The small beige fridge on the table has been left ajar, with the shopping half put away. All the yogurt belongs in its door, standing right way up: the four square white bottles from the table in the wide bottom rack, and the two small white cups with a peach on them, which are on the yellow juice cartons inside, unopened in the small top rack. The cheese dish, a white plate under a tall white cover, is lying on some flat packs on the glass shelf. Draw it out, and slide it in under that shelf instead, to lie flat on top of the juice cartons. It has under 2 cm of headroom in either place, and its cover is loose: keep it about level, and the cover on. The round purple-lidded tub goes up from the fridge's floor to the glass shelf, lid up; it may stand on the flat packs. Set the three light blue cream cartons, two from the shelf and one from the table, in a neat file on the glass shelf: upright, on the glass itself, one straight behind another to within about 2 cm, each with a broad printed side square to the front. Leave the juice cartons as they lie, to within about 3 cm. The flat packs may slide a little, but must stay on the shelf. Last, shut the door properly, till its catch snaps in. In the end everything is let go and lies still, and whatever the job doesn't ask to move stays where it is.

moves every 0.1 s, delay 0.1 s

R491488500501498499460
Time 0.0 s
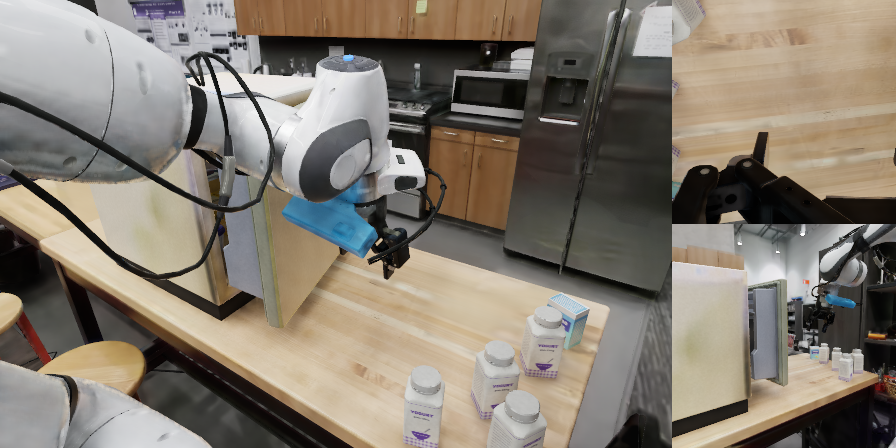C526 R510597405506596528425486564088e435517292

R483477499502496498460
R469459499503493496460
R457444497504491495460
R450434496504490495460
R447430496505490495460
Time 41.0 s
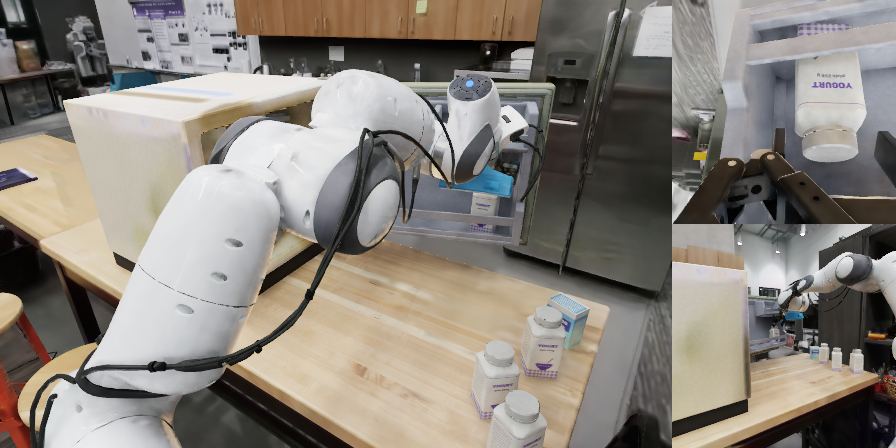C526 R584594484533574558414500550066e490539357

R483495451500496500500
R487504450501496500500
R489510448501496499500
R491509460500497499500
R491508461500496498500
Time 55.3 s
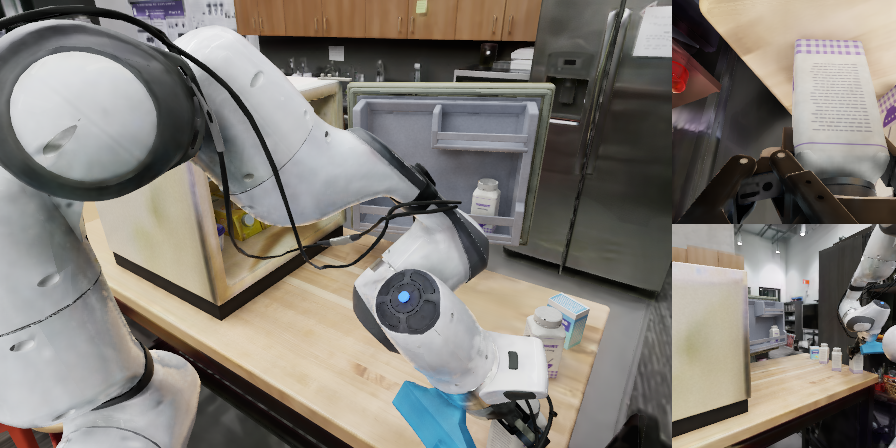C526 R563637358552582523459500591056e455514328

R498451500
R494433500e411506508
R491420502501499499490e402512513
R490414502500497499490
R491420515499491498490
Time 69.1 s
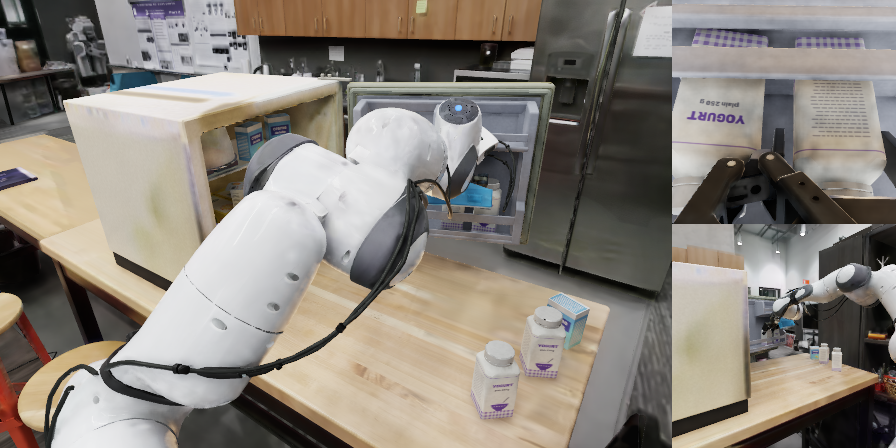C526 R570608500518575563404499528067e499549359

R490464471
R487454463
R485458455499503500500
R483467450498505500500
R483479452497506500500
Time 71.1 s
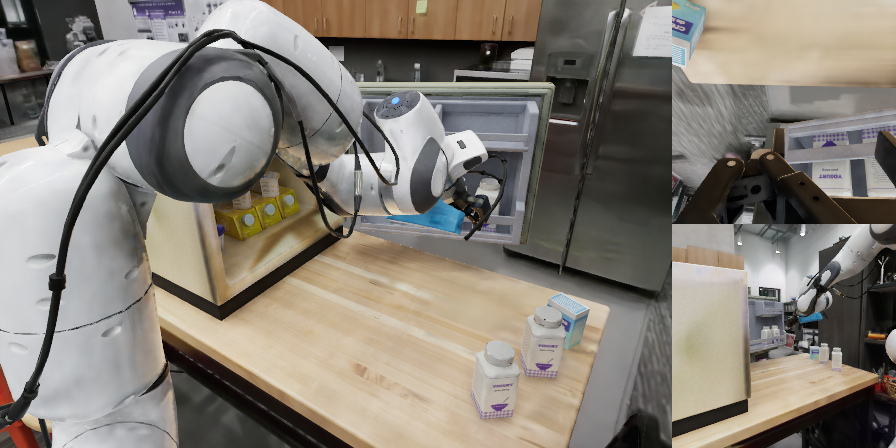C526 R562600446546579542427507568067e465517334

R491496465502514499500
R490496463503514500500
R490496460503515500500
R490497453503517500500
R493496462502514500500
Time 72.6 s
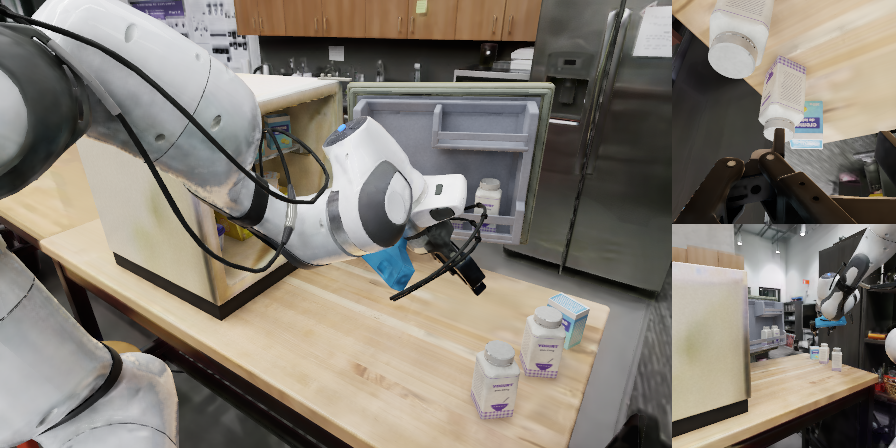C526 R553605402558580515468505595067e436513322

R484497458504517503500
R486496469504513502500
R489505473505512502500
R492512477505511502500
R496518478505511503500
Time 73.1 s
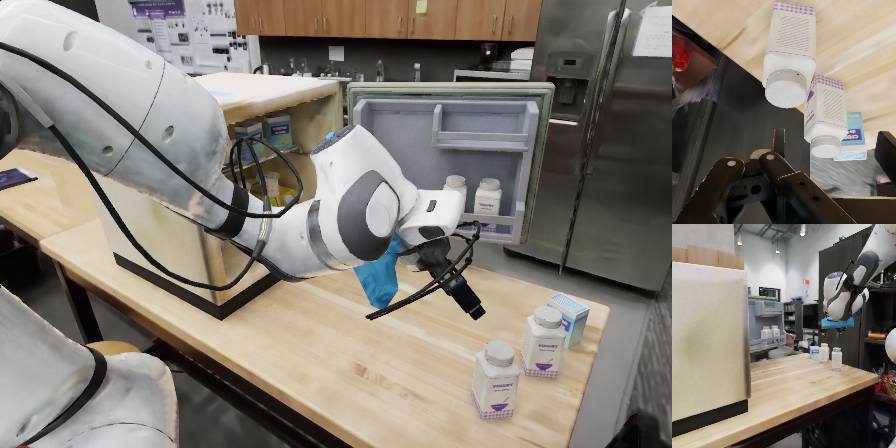C526 R551607390558581508481504598067e428515319

R500517481504510502500
R502509489504507500500
R504507498504505499500
R505506503504503498500
R506506506504502498500
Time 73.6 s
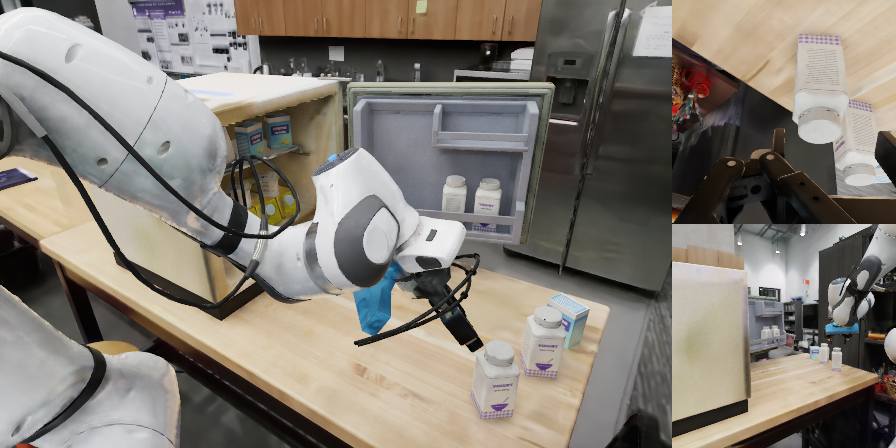C526 R549615381556583503491503599067e427515320

R507507507504502499500
R508507508504501499500
R509507508504501499500
R509507509504501499500
R508506509504501500500
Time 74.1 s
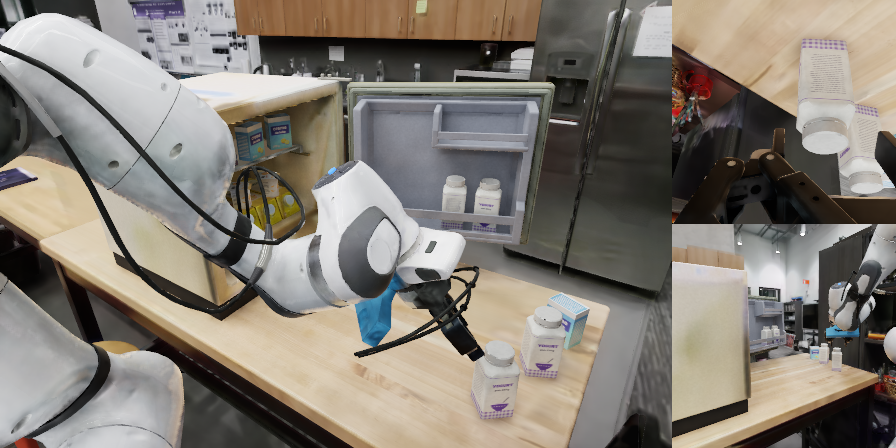C526 R550618381557582502491503600067e428515322

R507503509504501500500
R506500510504501500500
R506497510504501499500
R506496510504501499500
R506496510504501499500
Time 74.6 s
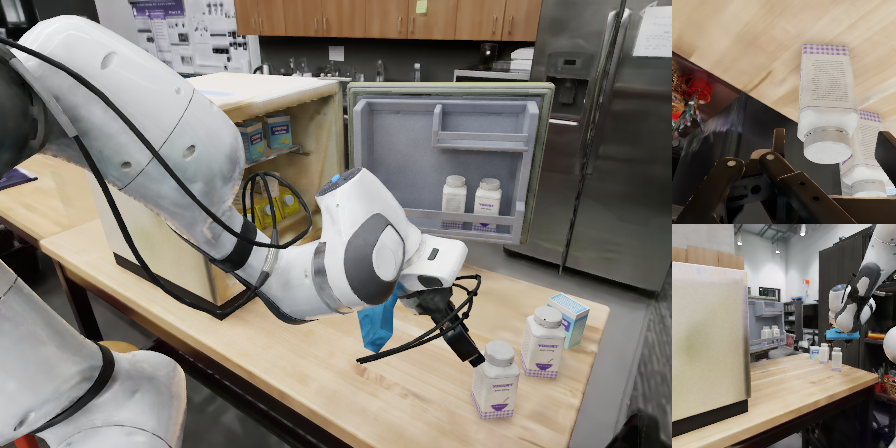C526 R550621380556583502492503600067e430514323

R506496510504501499500
R506496508
R505497507
R504497505
R503498503
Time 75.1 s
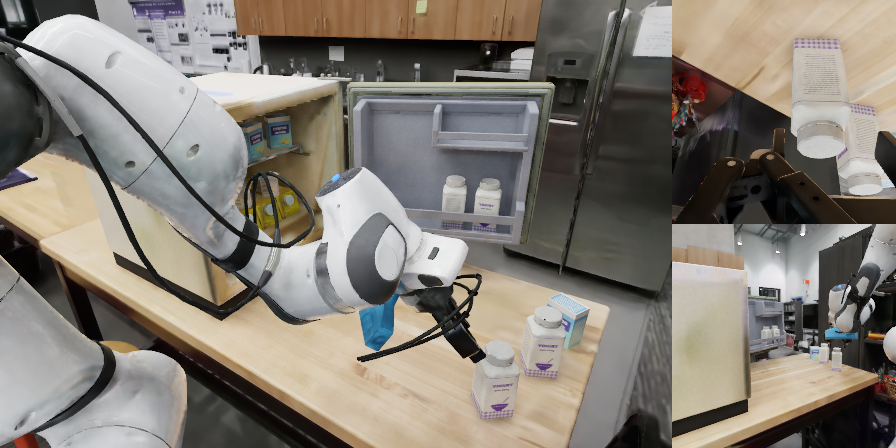C526 R551620382557582504493500600067e431514324

hold
hold
hold
hold
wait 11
R504507499499500500521
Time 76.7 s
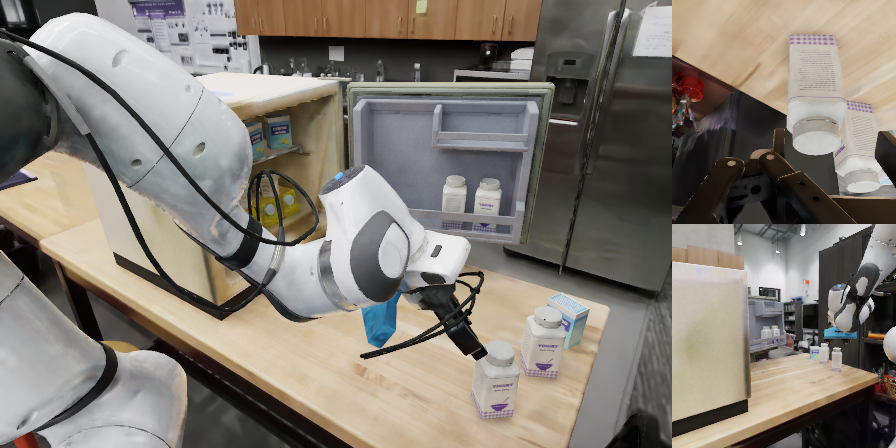C526 R552620383557582505493499600067e432514324

R508514499499500500521
R512520500500500500519
R515523503501500501510
R517524507
R518523509503500501500
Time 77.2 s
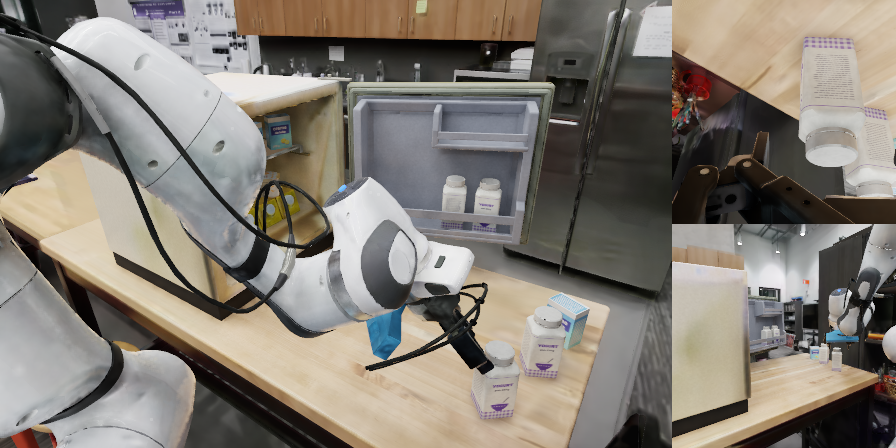C526 R554624380558581502493503600088e436514327

R518522511504500501500
R517521512504500501500
R515519512504500502500
R513517513505499502500
R511514513505499502500
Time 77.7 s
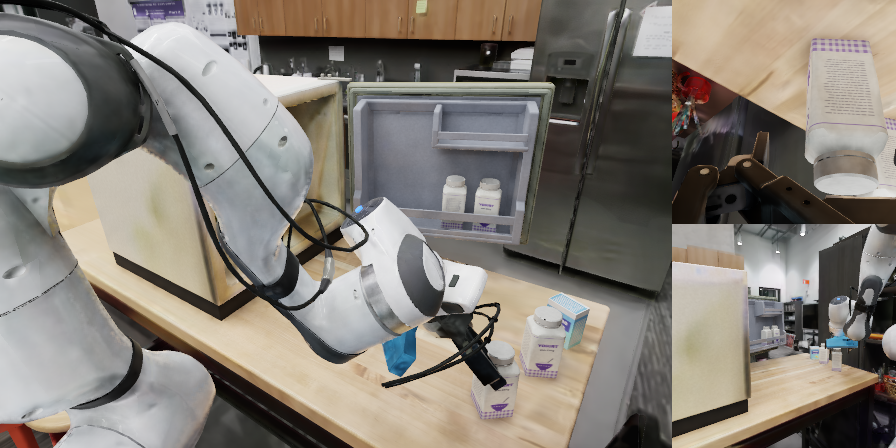C526 R559631380558581500493504600088e446514331

R508510513505499501500
R507508512504499501500
R506508512504499501500
R506508511504500501500
R506509510504500502500
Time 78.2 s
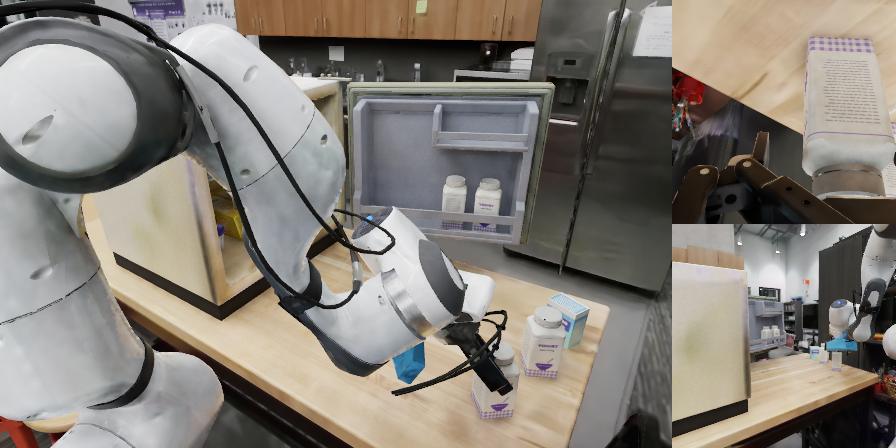C526 R562635381558581502493503600088e453514331

R506509509503500502500
R504507508
R503505508
R501503508
R501502507
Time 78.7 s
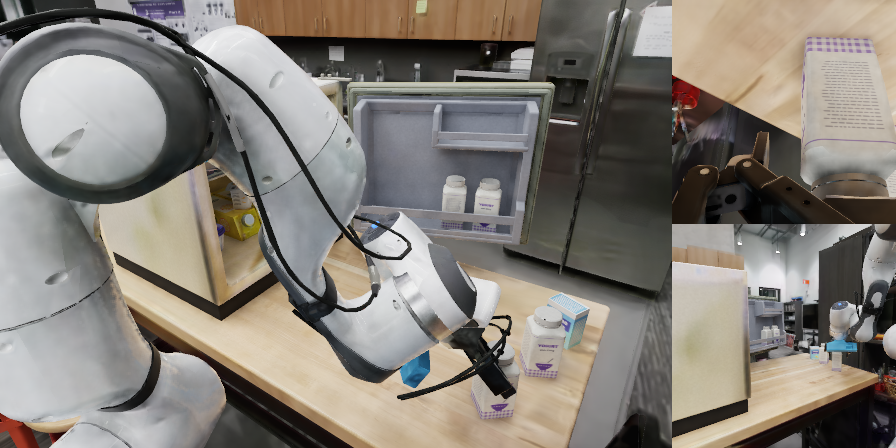C526 R564637382558582503492501600088e458514329

R500502507
R500502506
R500502505
R501501503
hold
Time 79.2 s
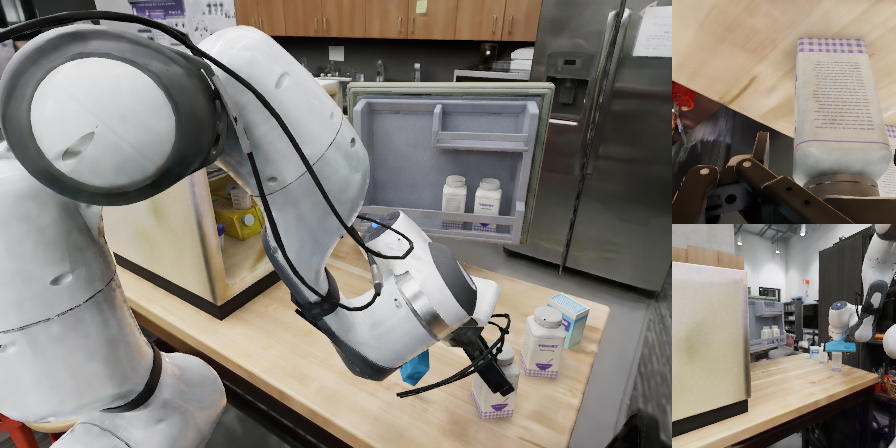C526 R564637383557582504492500600088e459515329

hold
hold
hold
hold
hold
R499500500500500500460
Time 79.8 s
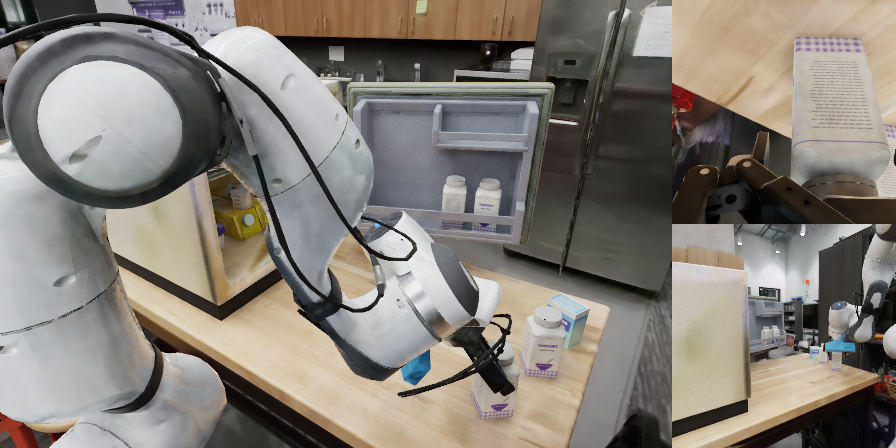C526 R564637383557582504493500600088e460515328

R499500500500500500460
R499500500500500500460
R499500500500500500460
R499500499500500500460
R499500499500500500460
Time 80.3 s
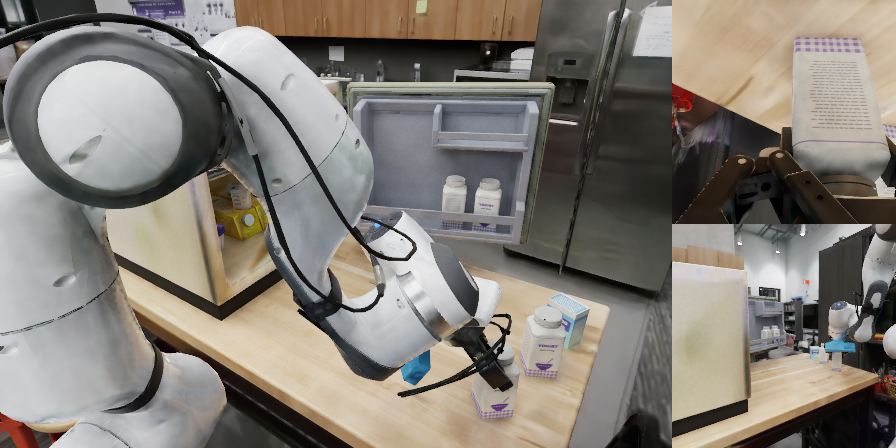C526 R564637384557582505493500600057e460515328

R499500499500500500460
R499500499500500500460
R499500499500500500460
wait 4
R499486499
R499472499
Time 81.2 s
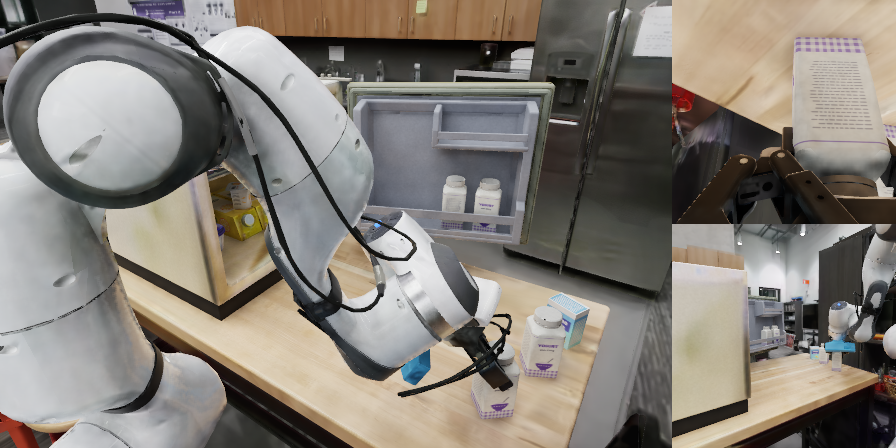C526 R564637384557582504493500600056e460515328

R499452500
R499451501499499497490
R497437501499498495490
R494430505499496496490
R491423509499494497490
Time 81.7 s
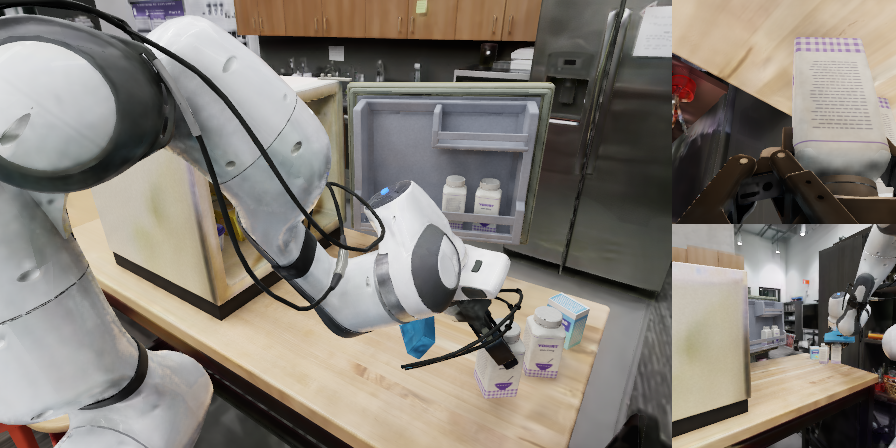C526 R565625385556583505493499600056e448514329

R487434522499490498490
R484448532500487498490
R483462539500485499490
R489477530500489500490
R491485532500488501490
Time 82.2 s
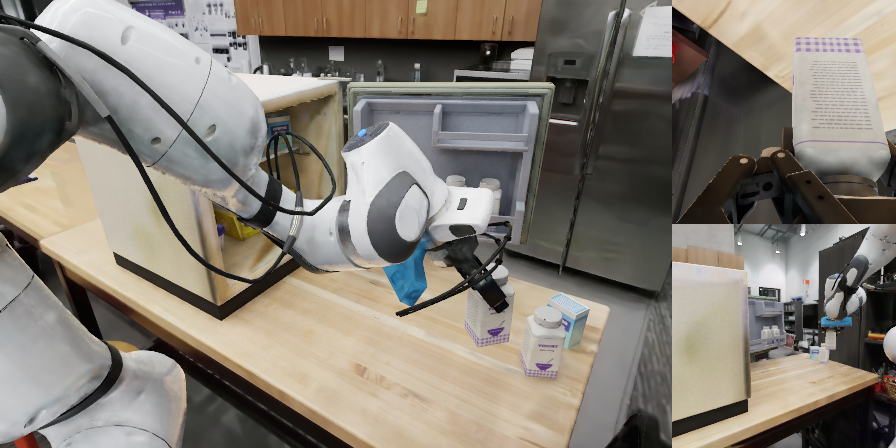C526 R560605394558580512481499598056e435514324

R491488536501486501490
R490489544501484500490
R493491539502487501490
R494492543503486500490
R495491546503484500490
